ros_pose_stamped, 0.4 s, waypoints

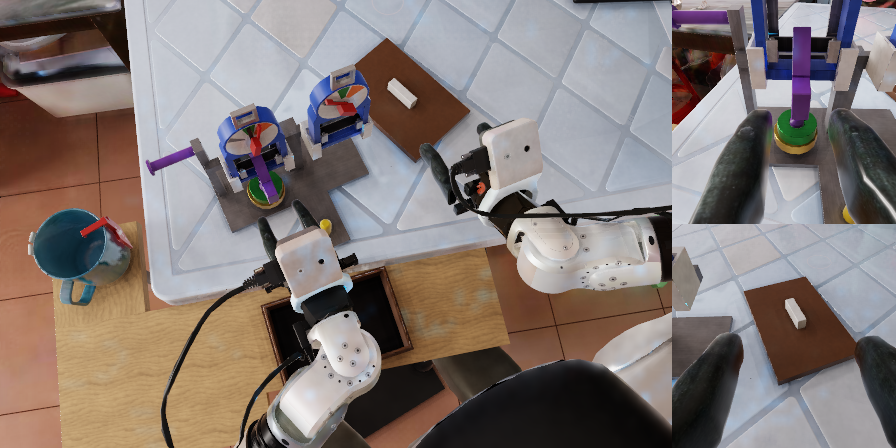R 264 -197 134, 91 -16 -39, -18 -98 -2, 59. L 296 13 138, 96 -14 -22, -15 -99 -2, 30. Camera 141 43 680, 21 -13 -97, -54 -84 0
right_pose: {position: {x: 0.2638, y: -0.1967, z: 0.1338}, orientation: {x: 0.830, y: -0.081, z: 0.551, w: 0.041}}
right_gripper: {position: 0.0590}
left_pose: {position: {x: 0.2961, y: 0.0128, z: 0.1379}, orientation: {x: 0.779, y: -0.063, z: 0.622, w: 0.039}}
left_gripper: {position: 0.0299}

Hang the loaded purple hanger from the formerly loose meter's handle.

right_pose: {position: {x: 0.2638, y: -0.1968, z: 0.1337}, orientation: {x: 0.830, y: -0.080, z: 0.551, w: 0.042}}
right_gripper: {position: 0.0602}
left_pose: {position: {x: 0.3294, y: 0.0091, z: 0.1265}, orientation: {x: 0.771, y: -0.064, z: 0.633, w: 0.038}}
left_gripper: {position: 0.0295}
